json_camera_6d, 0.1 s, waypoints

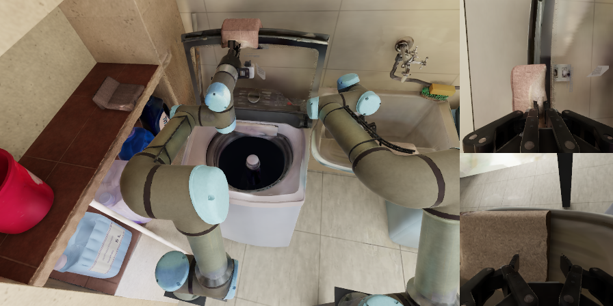R 558 -29 1063, 39 77 50, -89 18 42, 71. L 29 -396 922, 22 -77 60, 10 63 77, 10. Camera 1047, -13 -54 -83
{"right": {"position": [0.558, -0.029, 1.063], "rotation": [-0.234, 0.611, -0.756, -0.889, 0.181, 0.421], "gripper": 0.071}, "left": {"position": [0.029, -0.396, 0.922], "rotation": [0.970, 0.111, -0.217, 0.100, 0.629, 0.771], "gripper": 0.010}}

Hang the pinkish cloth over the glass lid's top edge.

{"right": {"position": [0.558, -0.029, 1.063], "rotation": [-0.239, 0.608, -0.757, -0.886, 0.182, 0.426], "gripper": 0.070}, "left": {"position": [0.031, -0.389, 0.942], "rotation": [0.969, 0.109, -0.220, 0.110, 0.610, 0.785], "gripper": 0.000}}
